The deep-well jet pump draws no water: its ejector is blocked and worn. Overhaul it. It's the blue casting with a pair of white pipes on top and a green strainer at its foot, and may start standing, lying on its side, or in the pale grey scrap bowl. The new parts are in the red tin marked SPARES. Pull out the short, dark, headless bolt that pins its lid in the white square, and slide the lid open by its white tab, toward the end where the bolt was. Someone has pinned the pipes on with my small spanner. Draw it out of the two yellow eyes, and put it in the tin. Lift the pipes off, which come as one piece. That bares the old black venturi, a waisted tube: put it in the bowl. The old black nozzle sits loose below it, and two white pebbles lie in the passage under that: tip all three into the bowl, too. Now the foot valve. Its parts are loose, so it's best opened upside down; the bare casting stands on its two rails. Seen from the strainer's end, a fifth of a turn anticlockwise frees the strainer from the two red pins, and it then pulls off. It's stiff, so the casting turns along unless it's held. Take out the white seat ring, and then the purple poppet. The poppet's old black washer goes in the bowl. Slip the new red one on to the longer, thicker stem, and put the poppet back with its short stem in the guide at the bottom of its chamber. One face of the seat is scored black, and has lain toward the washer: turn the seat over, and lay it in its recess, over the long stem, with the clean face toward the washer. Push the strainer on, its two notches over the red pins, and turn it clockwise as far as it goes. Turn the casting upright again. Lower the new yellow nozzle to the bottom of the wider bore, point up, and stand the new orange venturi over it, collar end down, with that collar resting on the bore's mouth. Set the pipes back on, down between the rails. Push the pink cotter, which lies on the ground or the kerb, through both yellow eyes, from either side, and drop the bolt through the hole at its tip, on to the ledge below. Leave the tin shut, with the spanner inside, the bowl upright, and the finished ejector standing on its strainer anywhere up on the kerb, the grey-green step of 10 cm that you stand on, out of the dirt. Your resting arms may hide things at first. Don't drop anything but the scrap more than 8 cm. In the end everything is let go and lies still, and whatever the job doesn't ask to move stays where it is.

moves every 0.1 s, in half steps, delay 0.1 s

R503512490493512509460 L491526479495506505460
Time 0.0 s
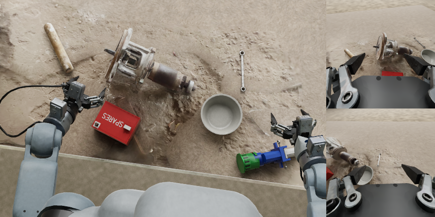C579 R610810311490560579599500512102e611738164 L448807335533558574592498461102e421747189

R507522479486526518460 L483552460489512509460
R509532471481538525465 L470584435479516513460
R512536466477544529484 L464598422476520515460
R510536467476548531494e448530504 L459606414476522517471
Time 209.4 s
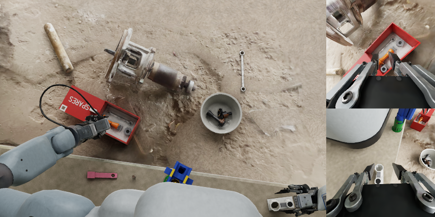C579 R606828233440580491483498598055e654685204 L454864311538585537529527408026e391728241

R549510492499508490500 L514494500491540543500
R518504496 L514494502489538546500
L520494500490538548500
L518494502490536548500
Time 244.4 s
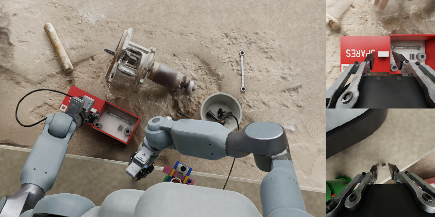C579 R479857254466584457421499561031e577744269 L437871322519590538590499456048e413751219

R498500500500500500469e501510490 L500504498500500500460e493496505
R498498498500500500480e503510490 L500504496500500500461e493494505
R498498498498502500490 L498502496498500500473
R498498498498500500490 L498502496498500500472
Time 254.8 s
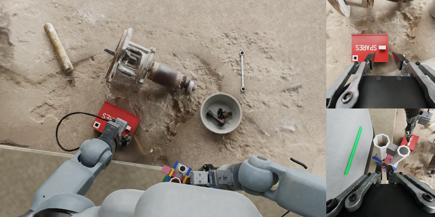C579 R526812250445584497495500600011e645717219 L470856299519590538590499456049e410746203

R500506502
hold
hold
R500506502
R500510502
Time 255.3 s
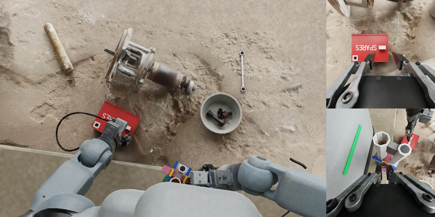C579 R526813250445584497495500600011e645717219 L470856299519590538590499456049e410746203

R500512502
R500512502
R502512502
R500500500
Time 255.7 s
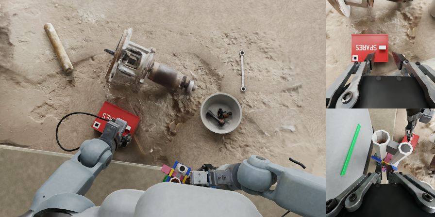C579 R526814250445583497495500600011e645718219 L470856299519590538590499456049e410746203

R500500500500500500490
hold
hold
hold
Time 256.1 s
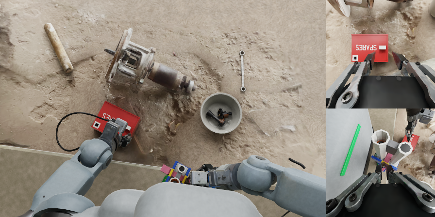C579 R526814250445583497495500600011e645718219 L470856299519590538590499456049e410746203

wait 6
R502500500
R504500500
hold
hold
hold
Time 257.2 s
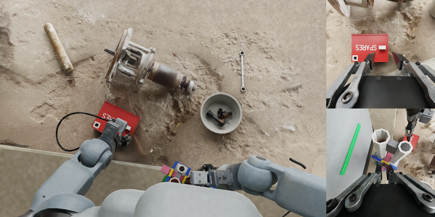C579 R526814250445583497495500600011e645718219 L470856299519590538590499456049e410746203

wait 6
R500502500
R500504500
R500506500
R498508498
R498508498
R498508500
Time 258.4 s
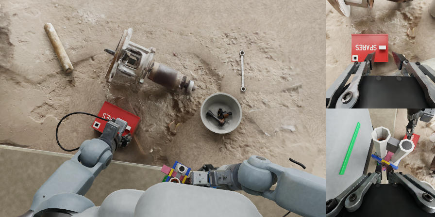C579 R526815250445583497495500600011e645718219 L470856299519590538590499456049e410746203

R498504502
hold
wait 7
R500500500500500500514
R500500500500500500507
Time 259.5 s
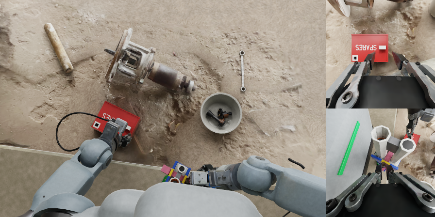C579 R526816250445583497495500600011e644718219 L470856299519590538590499456049e410746203

R500500500500500500505
hold
hold
hold
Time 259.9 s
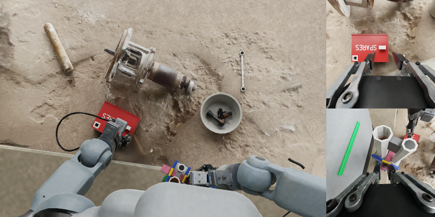C579 R526816250444583497495500600017e645718219 L470856299519590538590499456049e410746203

R512484501
R524468501
R529452503
R527448503
R527448503
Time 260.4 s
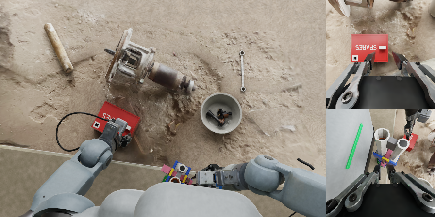C579 R531810250445583497495500600017e647712217 L470856299519590538590499456049e410746203

R527450503
R514468502
R502486502
R498494498
